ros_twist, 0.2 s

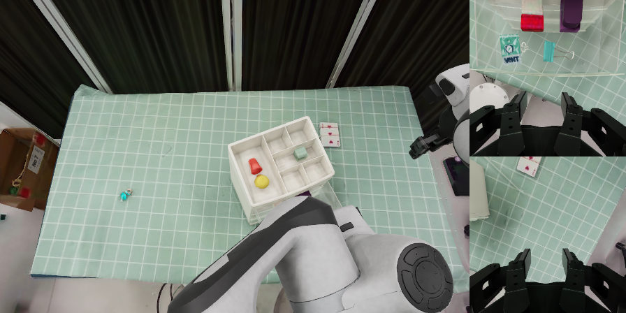R 490 -410 272, 0 0 -100, 41 -91 0, 41. L 258 -184 214, 13 6 -99, 41 -91 0, 44. Camera 202 -8 875, 39 3 -92, 5 -100 -2

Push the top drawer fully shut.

right_twist: {linear: {x: 0.000, y: 0.000, z: 0.000}, angular: {x: 0.00, y: 0.00, z: 0.00}}
right_gripper: {position: 0.041}
left_twist: {linear: {x: 0.035, y: 0.014, z: -0.109}, angular: {x: 0.04, y: -0.04, z: -0.01}}
left_gripper: {position: 0.044}
